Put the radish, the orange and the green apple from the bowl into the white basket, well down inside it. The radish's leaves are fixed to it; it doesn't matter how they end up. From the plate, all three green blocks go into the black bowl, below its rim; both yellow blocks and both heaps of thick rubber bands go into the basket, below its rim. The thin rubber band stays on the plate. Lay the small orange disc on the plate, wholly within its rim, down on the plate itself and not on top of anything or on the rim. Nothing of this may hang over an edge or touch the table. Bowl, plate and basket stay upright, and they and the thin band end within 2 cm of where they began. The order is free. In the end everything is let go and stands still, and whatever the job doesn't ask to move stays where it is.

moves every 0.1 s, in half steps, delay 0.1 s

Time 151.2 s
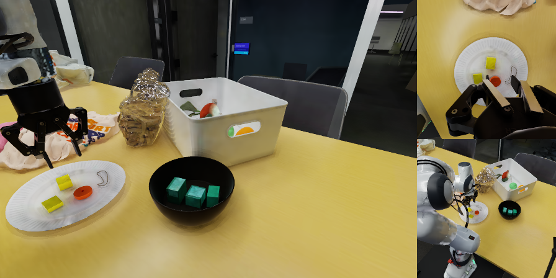C528 R419562345503600502573497568052e392436245

R464532500494520508500
R474524501496514506500
R482512503498510506500
R484504503500508506500
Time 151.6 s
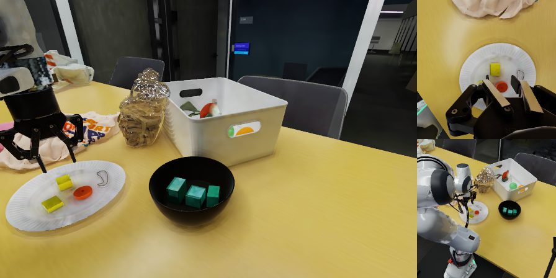C528 R416566344502600499577499564052e393435248

R486500503500506504500
R486500503500506504500
R486500501500504504500
R486500501500504504500
R488528503500502504500
R490554507500498504500
R490568503
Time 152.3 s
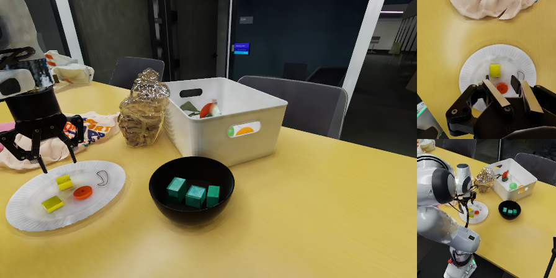C528 R416567346502600501576498564052e394435251

R492574496
R494564492
R496552492
R496534492
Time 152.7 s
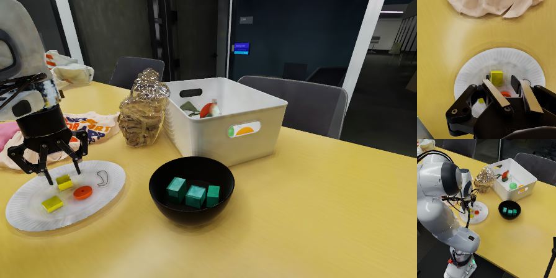C528 R415577346500600500576500566052e398435259

R498520492
R498510492498504500460
R498504492498504500460
R498502492500504500460
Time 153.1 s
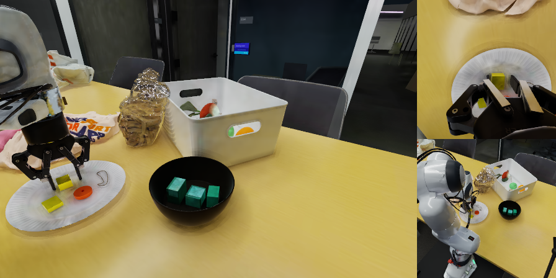C528 R415579346500600500576500566041e399435261

R496502492500502498460
R496502492500502500469
R495502490498502500475
R497502490498504500475
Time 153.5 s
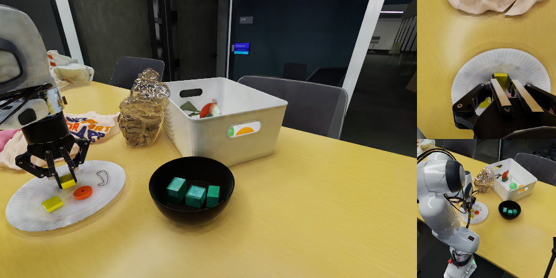C528 R415579346500600500575500566026e399435260

R497504490498504500475
R497502490
R497502490
R495502490
R495502490
R495488488
R495472484
R495456482
R495442480
R493428480
R491418482
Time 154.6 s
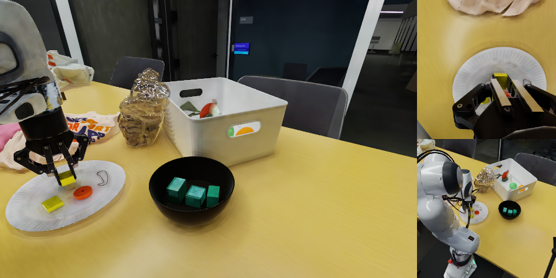C528 R416574346501600500576499565026e397435256

R489436483
R485456483
R485476483
R483486483496498506490
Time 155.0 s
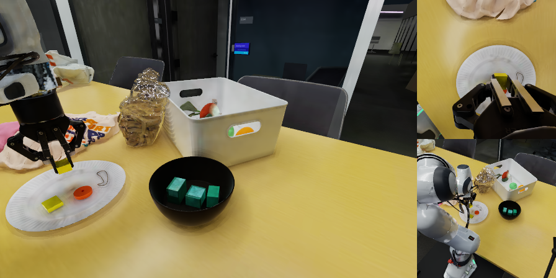C528 R417567346503600501577497564026e393435250

R485490483496498506490
R485492483496498506490
R485492483496500506490
R485492483496500506490
R512472499498500506490
R537452516
R570430536500498504490
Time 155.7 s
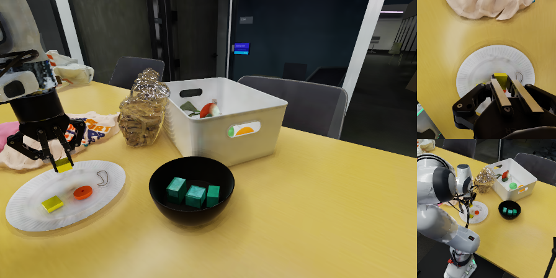C528 R419566347502600501577497564026e394435250

R595414549
R607410554500498500490
R609412558
R606416560498496502490
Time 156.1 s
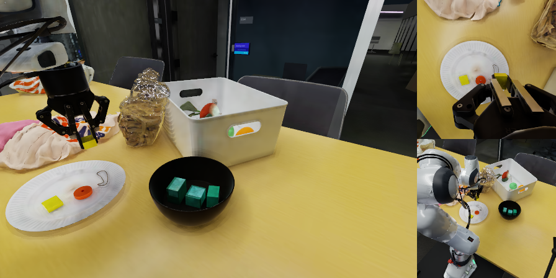C528 R435552356505600505577493563026e396435252

R604420564496496504490
R604424566496496504490
R606426570496496504490
R606432576496496504490
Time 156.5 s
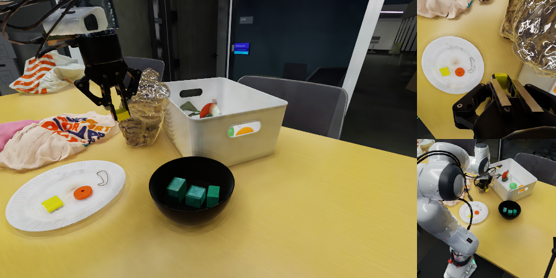C528 R452540366506600508577490563026e402434258

R607436580496496504490
R605446588496496506490
R606454596496496506490
R606466604496496504490
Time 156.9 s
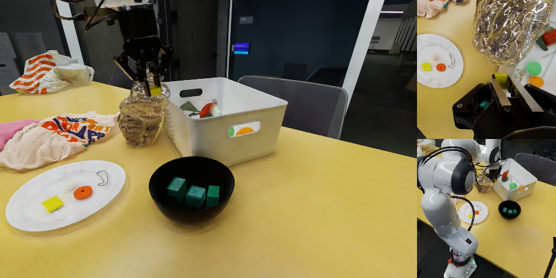C528 R472529379508599510577488563026e413437269

R606476610496494504490
R603488616496494504490
R601496623496496504490
R601510627498496504490
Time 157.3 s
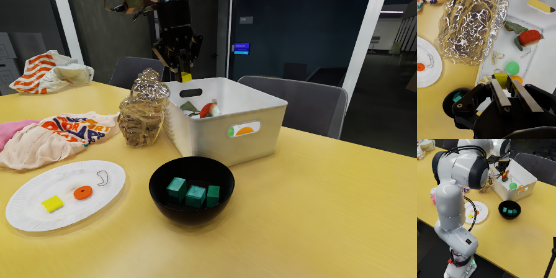C528 R489526395509599512576486563026e426443283

R599522629498496504490
R589550623494496504490
R581576616490494507490
R553610593486494509490
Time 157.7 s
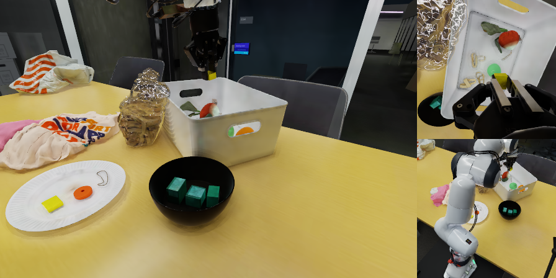C528 R503531408508599512576486563026e437455296

R532634572483494511490
R511650547481494511490
R498652532480494509490
R491632523484494507490
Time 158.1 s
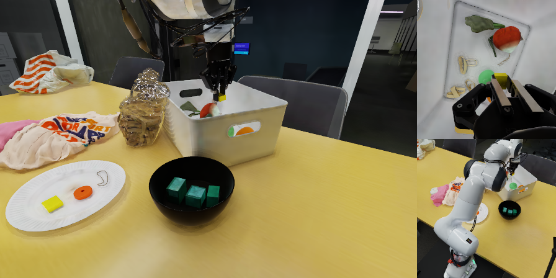C528 R508553415503600505577495564026e446471308

R487612515486494505490
R487588513490494503490
R487574513494494500490
R487556515496494500490
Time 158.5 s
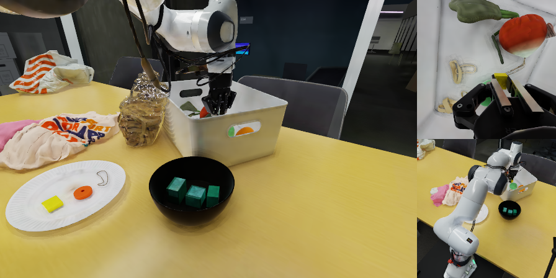C528 R508570415499600501577500564026e449481313

R489546515498494498490
R489526515498494498490
R489512515498494498490
R487502515498494498490
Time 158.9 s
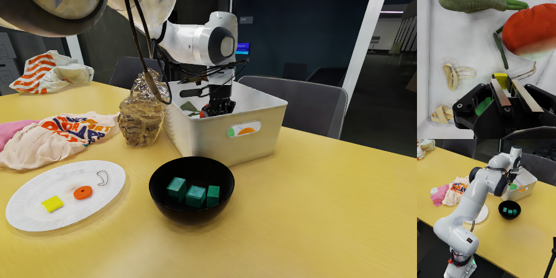C528 R508576416499600500577501564026e449484314

R487498513498494498490
R487498513498494498516
R485500511498494498516
R485500511498494498516
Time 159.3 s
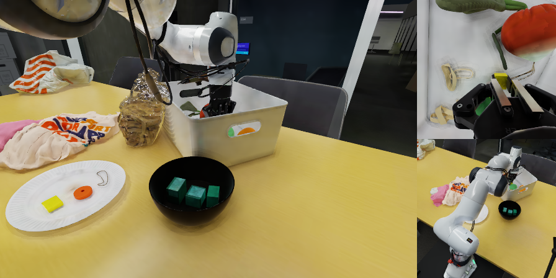C528 R509576416499600500577500564033e449484314

R485500511498494498509
R485500511498494498500
R484500509498494498500
R486500509
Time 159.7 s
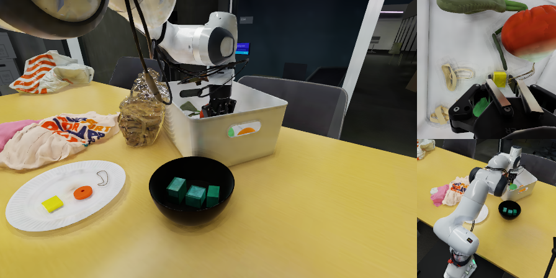C528 R508576416500600500576500565042e449484314

R490500507
R494500502
hold
hold
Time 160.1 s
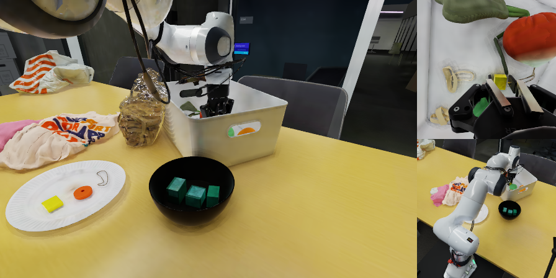C528 R507576417501600500575500566042e448485315

R496500502
R496500502
R496500502
R494502502
R494502502
R494502502
R496500500
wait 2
R496500500
R494500500
R494500500
R496500500
R496500500
hold
R496470500
R496440500
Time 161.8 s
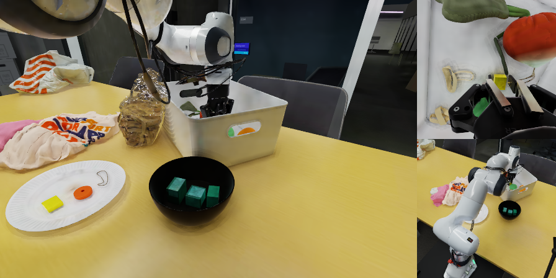C528 R507575418501600500575499566042e448484315

R496406498500494500500
R494382494502486498500
R491360488504472496500
R489346485506460494500
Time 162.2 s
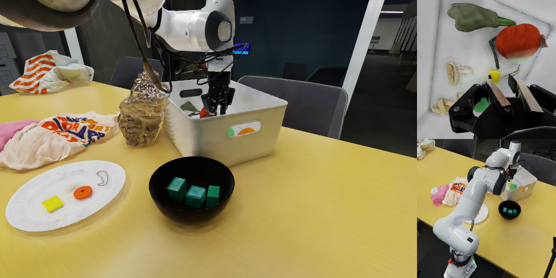C528 R508562420503600503571496571042e447480314

R478344469506452494500
R465348452506446492500
R441378419502440496505
R422406390496436498505
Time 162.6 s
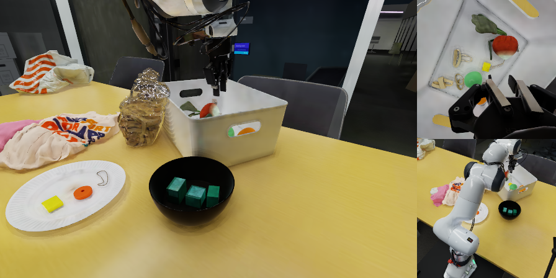C528 R507539419507599509549489586043e443469307

R404440363492434500506
R393466350490436503500
R387488340488438503500
R383502336488442501500
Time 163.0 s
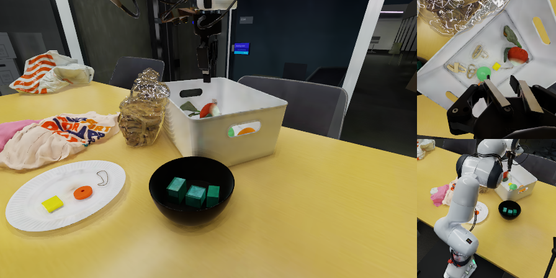C528 R494530402501600506514494599048e434452293

R381512336490444499500
R379518337492446498500
R379526339492448498500
R379530343494448496500
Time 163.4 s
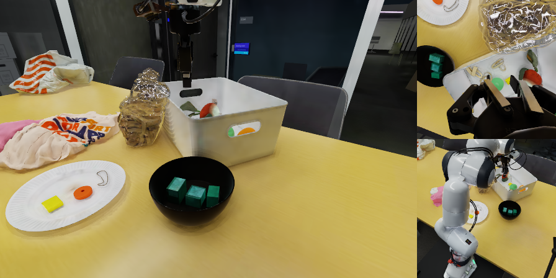C528 R481531386498600502489498599048e425442281

R379540349496452494505
R380546353498454494505
R378554359500458494505
R378558363502458494500
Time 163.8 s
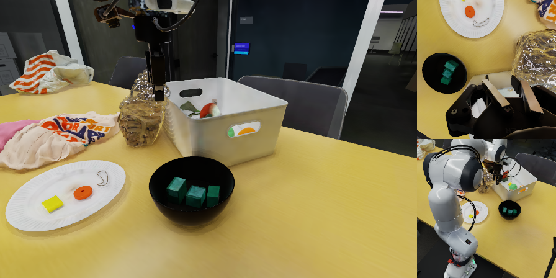C528 R464536369497600499465500594053e412436268

R378564369504460492500
R381566372504460492500
R383568374504460492500
R387568374504460492500
